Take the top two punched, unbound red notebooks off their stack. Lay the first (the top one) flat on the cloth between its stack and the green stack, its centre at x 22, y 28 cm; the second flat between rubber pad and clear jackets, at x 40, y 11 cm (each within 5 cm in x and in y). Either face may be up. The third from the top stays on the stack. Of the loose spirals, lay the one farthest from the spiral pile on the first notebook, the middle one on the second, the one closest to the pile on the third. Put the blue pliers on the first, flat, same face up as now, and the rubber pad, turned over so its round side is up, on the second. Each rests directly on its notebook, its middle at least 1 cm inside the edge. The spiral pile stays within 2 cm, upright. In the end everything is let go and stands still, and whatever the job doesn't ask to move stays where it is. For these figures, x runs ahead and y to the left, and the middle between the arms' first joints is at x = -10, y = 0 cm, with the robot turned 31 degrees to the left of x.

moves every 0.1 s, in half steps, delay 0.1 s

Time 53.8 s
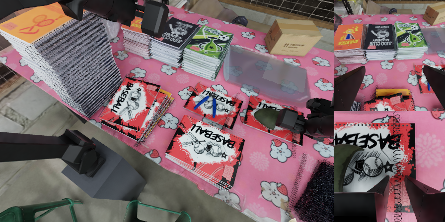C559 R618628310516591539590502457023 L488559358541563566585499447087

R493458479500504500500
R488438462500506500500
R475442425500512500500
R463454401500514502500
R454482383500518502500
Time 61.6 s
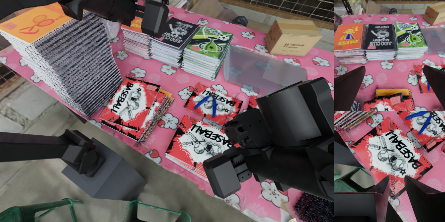C559 R540590279481591538592503540022 L488559358541563566585499447087

hold
hold
hold
hold
hold
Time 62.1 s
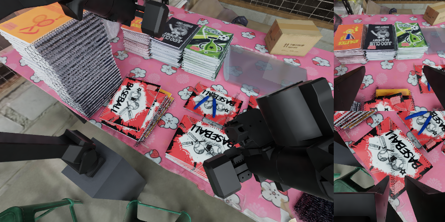C559 R540590279481591538592503540022 L488559358541563566585499447087

hold
hold
hold
hold
hold
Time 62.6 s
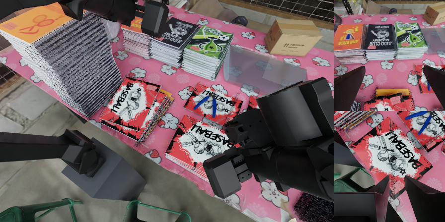C559 R540590279481591538592503540022 L488559358541563566585499447087

done
